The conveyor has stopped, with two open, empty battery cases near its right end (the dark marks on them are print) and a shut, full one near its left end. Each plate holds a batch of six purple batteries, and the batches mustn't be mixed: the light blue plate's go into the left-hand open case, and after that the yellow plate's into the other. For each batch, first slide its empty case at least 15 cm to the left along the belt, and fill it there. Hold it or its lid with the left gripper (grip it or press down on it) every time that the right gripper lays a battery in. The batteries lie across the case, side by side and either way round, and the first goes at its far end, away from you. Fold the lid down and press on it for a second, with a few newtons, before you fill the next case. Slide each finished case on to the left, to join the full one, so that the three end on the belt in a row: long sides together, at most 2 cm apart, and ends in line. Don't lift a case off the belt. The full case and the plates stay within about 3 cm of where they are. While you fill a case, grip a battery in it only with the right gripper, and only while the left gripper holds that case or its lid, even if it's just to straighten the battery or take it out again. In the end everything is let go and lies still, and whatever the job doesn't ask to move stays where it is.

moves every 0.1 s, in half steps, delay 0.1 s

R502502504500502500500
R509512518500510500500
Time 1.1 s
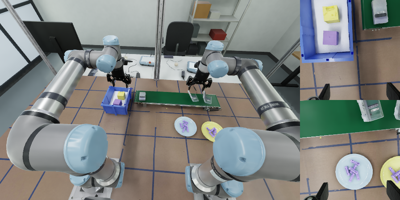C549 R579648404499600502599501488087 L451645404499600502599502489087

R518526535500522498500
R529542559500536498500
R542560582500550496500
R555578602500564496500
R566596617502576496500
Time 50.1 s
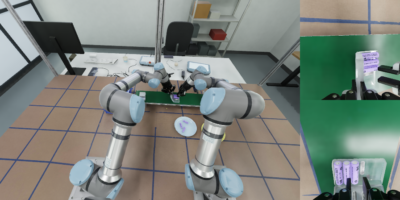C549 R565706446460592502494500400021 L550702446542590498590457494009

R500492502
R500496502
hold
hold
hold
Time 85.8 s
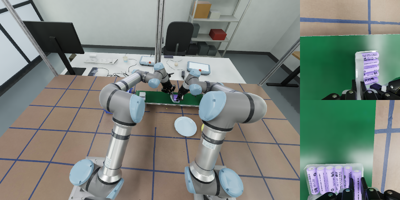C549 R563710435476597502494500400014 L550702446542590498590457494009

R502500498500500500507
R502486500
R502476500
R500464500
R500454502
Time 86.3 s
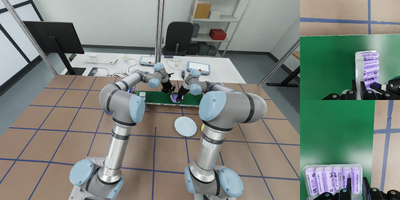C549 R563710435476597501494500400020 L550702446542590498590457494009

R500450502
R500448502
R500448502
R500446502
R500446502
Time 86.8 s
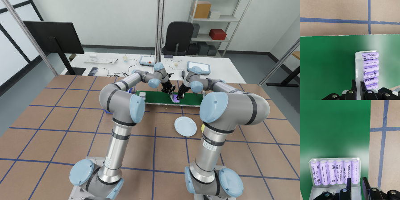C549 R563704435476597501494500400020 L550702446542590498590457494009

R500446502
R500446502
R500448502
R500458500
R500470500
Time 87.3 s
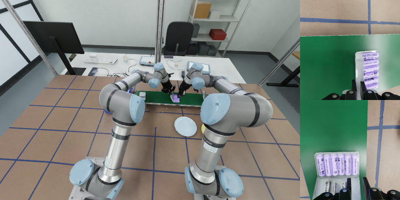C549 R563696435476597501494500400020 L550702446542590498590457494009

R500480500
R500488502
R500492502
R500494502
hold
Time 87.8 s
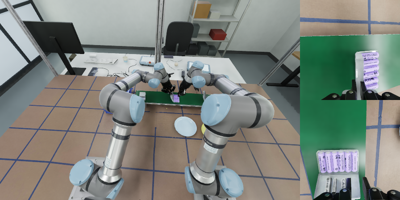C549 R563694435476597501494500400020 L550702446542590498590457494009

hold
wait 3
R547506514500504494500
R664514542499514480500
R819520565496528462500
R801522558496526464500
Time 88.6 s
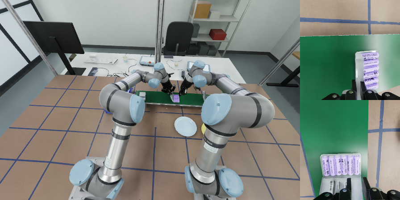C549 R570693437478598502492501400020 L550702446542590498590457494009

R740516541497520472500
R807514524492526464500
R737512511493520474500
R810510497488526467500
R742508493491520474500
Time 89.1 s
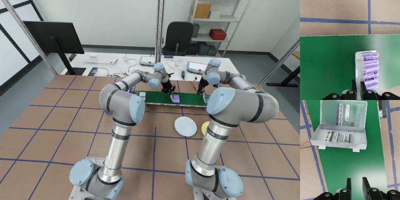C549 R613695444496600502479501402020 L550702446542590498590457494009

R727506483491520474500
R657504485493514482500
R602504487495508488500
R558504491496504494500
R530504495
